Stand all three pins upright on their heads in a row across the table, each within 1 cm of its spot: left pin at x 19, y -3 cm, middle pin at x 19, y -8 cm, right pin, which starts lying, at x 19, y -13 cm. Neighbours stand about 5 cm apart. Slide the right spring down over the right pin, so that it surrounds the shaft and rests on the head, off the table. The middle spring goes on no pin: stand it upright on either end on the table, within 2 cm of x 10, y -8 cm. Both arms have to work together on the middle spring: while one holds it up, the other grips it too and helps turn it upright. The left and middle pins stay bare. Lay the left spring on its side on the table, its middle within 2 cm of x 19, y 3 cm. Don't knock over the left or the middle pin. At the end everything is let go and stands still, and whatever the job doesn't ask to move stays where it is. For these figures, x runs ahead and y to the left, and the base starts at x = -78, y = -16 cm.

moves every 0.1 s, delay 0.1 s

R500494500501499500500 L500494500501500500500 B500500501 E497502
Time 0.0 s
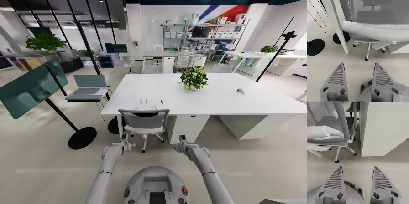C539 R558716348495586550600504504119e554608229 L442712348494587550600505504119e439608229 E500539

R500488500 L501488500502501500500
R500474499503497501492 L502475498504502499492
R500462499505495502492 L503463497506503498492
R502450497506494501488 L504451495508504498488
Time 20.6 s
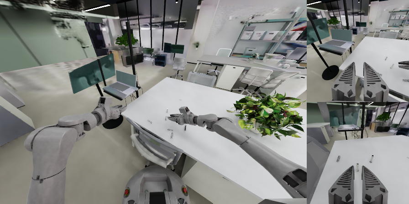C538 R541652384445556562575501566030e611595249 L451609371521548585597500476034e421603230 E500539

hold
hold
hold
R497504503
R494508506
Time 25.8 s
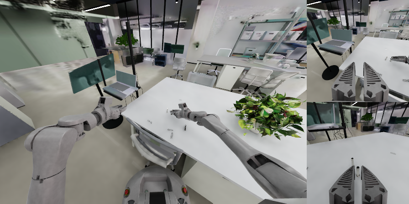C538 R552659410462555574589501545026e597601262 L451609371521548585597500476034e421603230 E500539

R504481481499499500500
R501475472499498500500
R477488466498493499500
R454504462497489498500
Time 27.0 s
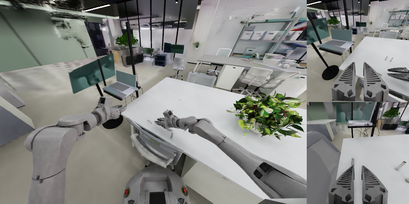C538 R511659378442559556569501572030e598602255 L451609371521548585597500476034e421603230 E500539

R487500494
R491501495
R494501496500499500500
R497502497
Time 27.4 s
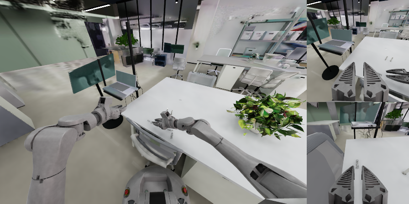C538 R506658376440558554567501574030e596603255 L451609371521548585597500476034e421603230 E500539

R499501498
hold
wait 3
R497506503
R494510506
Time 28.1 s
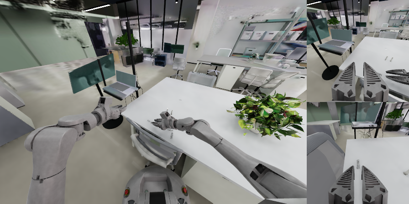C538 R505658375439558554567501574030e596603254 L451609371521548585597500476034e421603230 E500539

R489513513
R485516516
R486511515
R489505513
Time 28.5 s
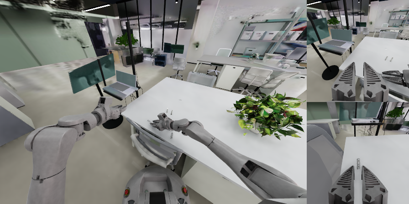C538 R501666378440559554567501574030e591605257 L451609371521548585597500476034e421603230 E500539

R492502509
R494501506
R496501503
R500500500 B500500500
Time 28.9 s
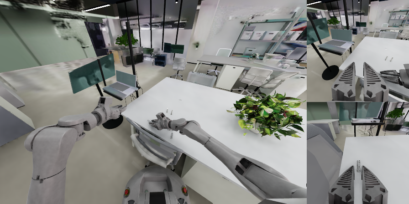C538 R499667381440559554567501574030e589605259 L451609371521548585597500476034e421603230 E500539

R500500500
hold
hold
R504497498
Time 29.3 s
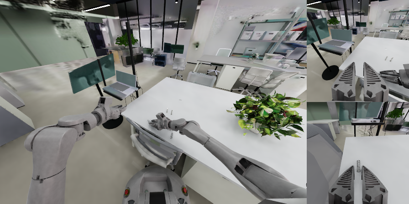C538 R498668381440559554567501574030e588605259 L451609371521548585597500476034e421603230 E500539

R504497498
R502499498
R500501499499500500495
R500501499499500500495
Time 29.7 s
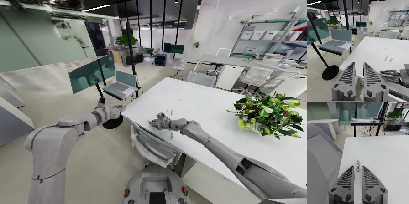C538 R500667380440559554567500574029e589605259 L451609371521548585597500476034e421603230 E500539

R499500500500500500489
R498499500500500501489
R499499500500500501490
R499499500500500501493
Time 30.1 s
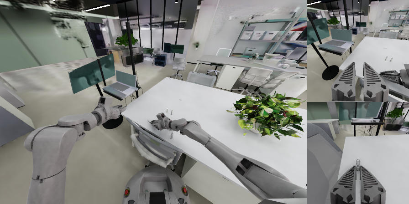C538 R500668380440559554567500574014e589605259 L451609371521548585597500476034e421603230 E500539

R499499500500500500493
R499499501500500500495
R499499501500500500495
R499493501500500500505
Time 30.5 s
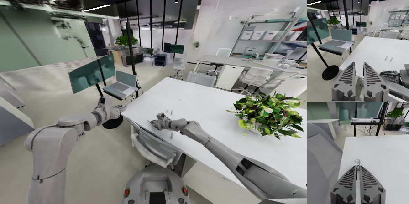C538 R500667380440559554567500574013e589605259 L451609371521548585597500476034e421603230 E500539

R499487500
R505474507499504500500
R510466513498508500500
R521476529497518499500
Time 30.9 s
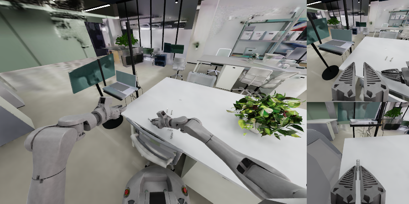C538 R501661382443560556570501571013e587605260 L451609371521548585597500476034e421603230 E500539

R532490542496528498500
R533499546497532499500
R532503547499533500500
R532506547501532501500
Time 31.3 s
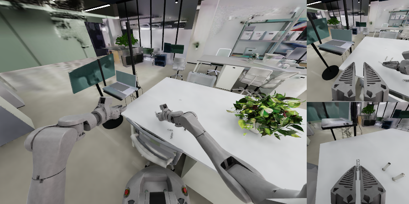C538 R517658399471564572593499537013e571607263 L451609371521548585597500476034e421603230 E500539

R530504546503530502500
R523507537504524502500
R515510529505517502500
R508512516503509501500
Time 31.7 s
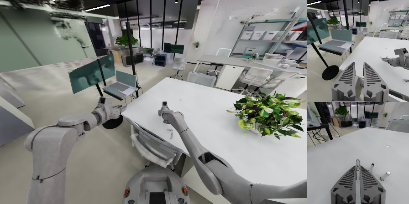C538 R530662415500561579600500500013e551604267 L451609371521548585597500476034e421603230 E500539

R503511507502503501500
R502507503
R501505502
R500503501
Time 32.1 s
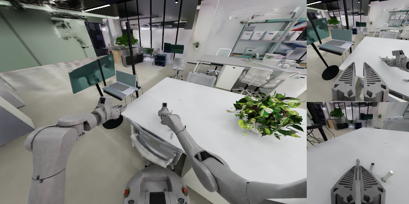C538 R531666418504559581600501494013e548603269 L451609371521548585597500476034e421603230 E500539

R500502501
hold
hold
R499498501500500500515
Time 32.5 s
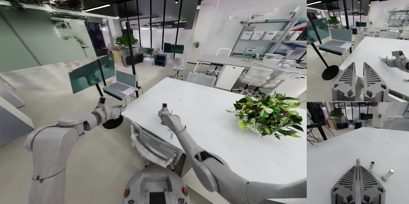C538 R532667418504559581600501494013e549603269 L451609371521548585597500476034e421603230 E500539

R499498501500500500515
R499498501500500500510
hold
hold
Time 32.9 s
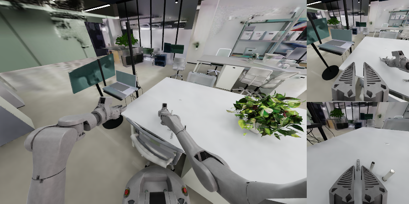C538 R531667418504559581600501494026e548603269 L451609371521548585597500476034e421603230 E500539

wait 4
R500496496
R499491492
R501485479499501500500
R504480468
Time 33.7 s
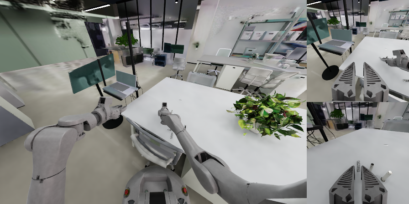C538 R531663416505559581600501494026e548603266 L451609371521548585597500476034e421603230 E500539

R517488455496504502500
R531497446493507502500
R535502442492508502500
R535504442493507503500
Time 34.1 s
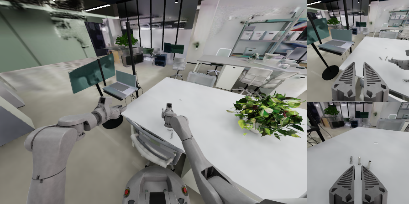C538 R541656399510563577599501486026e549607254 L451609371521548585597500476034e421603230 E500539

R536504442493507503500
R537504442492508502500
R535503444493508502505
R534503445493508502505
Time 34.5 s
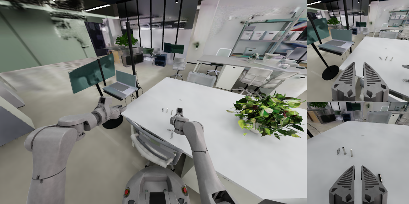C538 R558656377517570569597502474027e547607242 L451609371521548585597500476034e421603230 E500539

R529503453494507502500e486494477
R522502462495505502500
R515502473497503502500
R509502481498502501500
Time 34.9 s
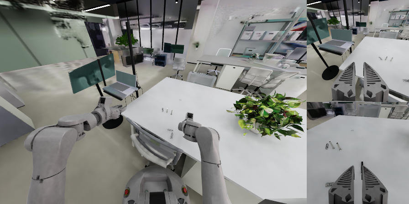C538 R571656360522575562594501465030e543606234 L451609371521548585597500476034e421603230 E500539

R504503488
R502502492499501501500
R501502494
R500502496
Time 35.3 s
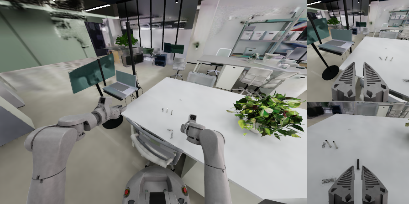C538 R574656356523576561593501463030e542605231 L451609371521548585597500476034e421603230 E500539

R499502497
R498502499
R498502499
R498502499
R498502499
R498501499
R498501500
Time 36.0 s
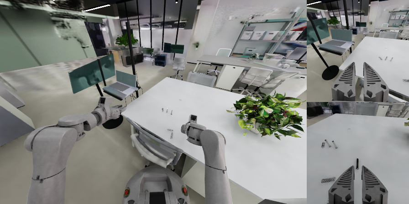C538 R574656355524576560593501463030e542605231 L451609371521548585597500476034e421603230 E500539

R498501500
R498501500
R498501500
R498501500
R498501500
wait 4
R501506503
R501511506
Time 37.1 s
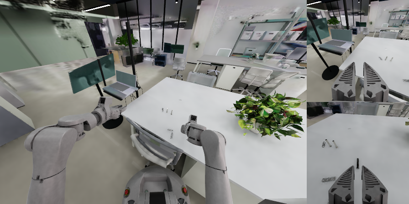C538 R573657355523576560593501463030e542605231 L451609371521548585597500476034e421603230 E500539

R504518511
R507522516500501500500
R509518514
R507511512
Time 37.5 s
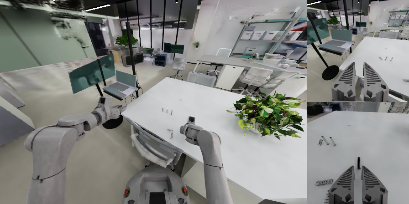C538 R574665359522577560593502463030e545607232 L451609371521548585597500476034e421603230 E500539

R506505509
R506502506
R505501505
R505500504
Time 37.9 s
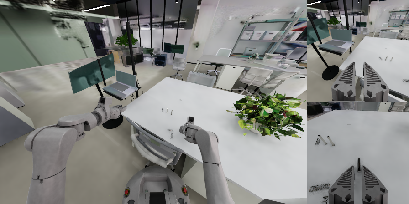C538 R575668362522577560593502463030e547607234 L451609371521548585597500476034e421603230 E500539

R500500500500500500500
R500500500
hold
hold
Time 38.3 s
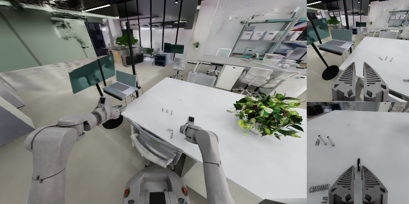C538 R575668362522577560593502463030e547607234 L451609371521548585597500476034e421603230 E500539

hold
R500501500500500500493
R500502500500500500493
R500501500500500500486
R499501500500500500487
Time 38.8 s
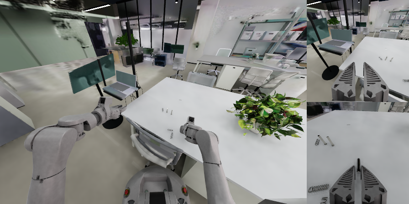C538 R575668362522577560593502463020e547607234 L451609371521548585597500476034e421603230 E500539

R499501500500500500490
R499501500500500500493
R499501500500500500494
R499501500500500500495
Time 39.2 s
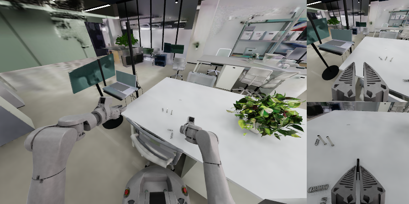C538 R575668362522577560593502463010e547607234 L451609371521548585597500476034e421603230 E500539

hold
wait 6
R498495500 L506502500499502499500
R498490500 L512503500498503497500
R497474502502496500491 L527507501495506494500
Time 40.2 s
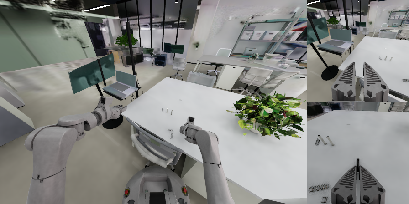C538 R575667362522577560593502463010e548607233 L452609371523548585597499475034e421603231 E500539

R496462504504493500491 L540510501493508491500
R487462508512483500491 L548512503491510489500
R478466511519474500492 L551514504489511488500
R480476505522471498492 L556516504488513487500
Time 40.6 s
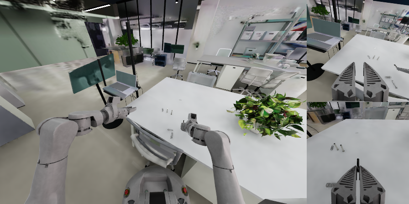C538 R569654365508569572598508481010e558608228 L471613371542552575591481462034e417601239 E500539

R479481504523471497492e592474444 L555515505489513488500
R482485503524473495492 L557513506488512487500
R480486504525474495491 L561511504488513486500
R481489503521479496491 L557512507488512488500
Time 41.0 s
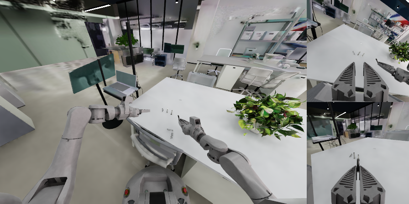C538 R560645369480544587598507519010e588601210 L494620371563553557578459452034e415598253 E500539

R484490503517484497491 L559510506488513487500e501481550
R490492504513489498491 L560509506488513487500e500475553
R494492504509493499492 L551511511488511489500
R495494503506496499492 L544505510490509491500
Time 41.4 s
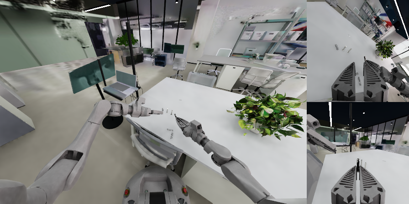C538 R554641370459522588590495543010e594599210 L523627371583547529555434449034e417591274 E500539

R495495503504497499492 L536502510492507493500
R496496502503498500492 L526500507495506495500e509478533
R497497502 L518499507497504496500e505480525
R497498501 L508498509499501498500
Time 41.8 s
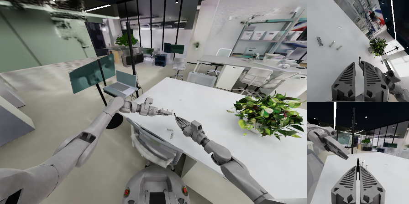C538 R553640371456518588589493546010e595600212 L537630372590541515543424452034e422584289 E500539

R497498501 L506498505499501499500
R497498501 L506498501
R498498501 L503499502499501499500
R498498501 L502500501e497494504
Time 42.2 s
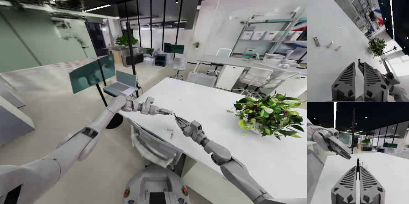C538 R553640371456518588588493546010e594600212 L540630373591540512541422452034e423581293 E500539

R498497501 Le496495502
R498497501 L498499503
R498497501
R498497501
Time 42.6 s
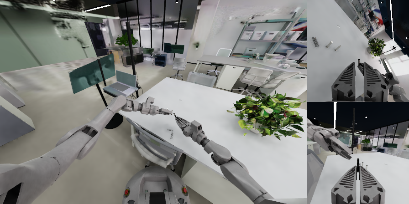C538 R553640371456518588588493546010e594600212 L540630373591540512540422453034e423579294 E500539

R498497501
R498498501
R498499501
hold
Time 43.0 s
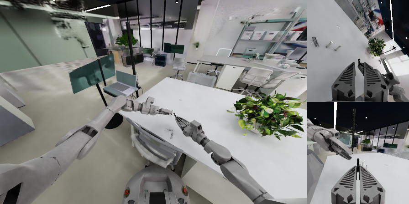C538 R552639371455517588588493546010e594600212 L540630373591540512540422453034e423579294 E500539

hold
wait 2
L505502501
L510504502
L516507504
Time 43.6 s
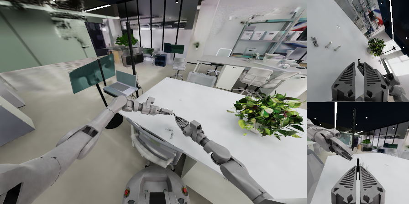C538 R552639371455517588588493547010e594600212 L541630373591540512540422453034e424579295 E500539

L520508505501499500500
L518505504
L513506502
L508506502
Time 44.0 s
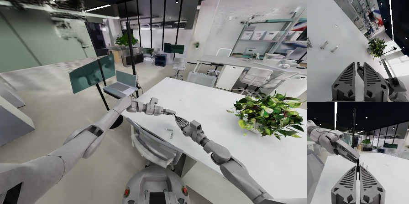C538 R552639371455517588588493546010e594600212 L548633375591539513540422452034e428580296 E500539

L506502502
L504501501
L502501501
L501501501500500500494e498495503
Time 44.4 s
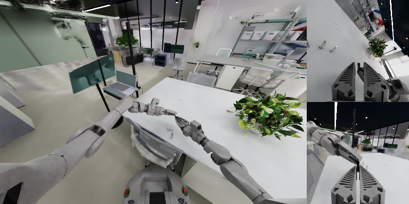C538 R552639371455517588588493546010e594600212 L550634375591539513540422453034e430580297 E500539

L500501501500500500494e497495503
L497500504501499501488
L499500502500500500488
L500499500500500500488
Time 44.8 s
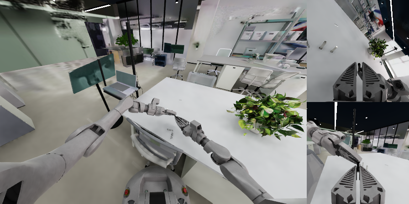C538 R552639371455517588588493546010e594600212 L550634375591539513541422452019e429579298 E500539

L500499501500500500491
L500499500500500500493
L500500499500500500494
L500500499500500500495
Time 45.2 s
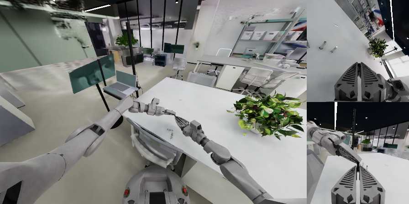C538 R552639371455517588588493546010e594600212 L550634376591540513541422452010e429579298 E500539

L500500499500500500495
R501500500500500500524 L500500499500500499504
R501500500500500500524
R500500500500500500518
